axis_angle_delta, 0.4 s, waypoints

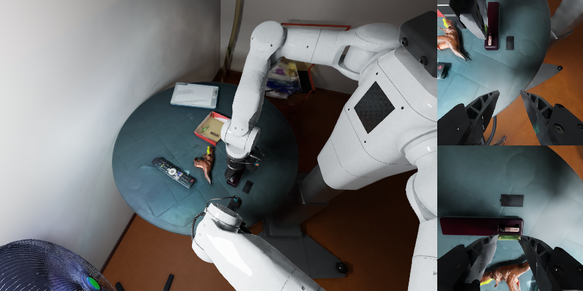R 358 -12 59, 0 1 -100, 43 90 1, 44. L 367 176 85, -16 -34 -93, -90 44 0, 40. Camera 398 336 753, 3 -57 -82, -100 -5 0

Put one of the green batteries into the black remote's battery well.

right position: -1.0 0.3 -1.5; rotation: 0.89 -0.46 0.01 3.8; gripper: 3.3
left position: 0.0 0.0 0.0; gripper: 4.0
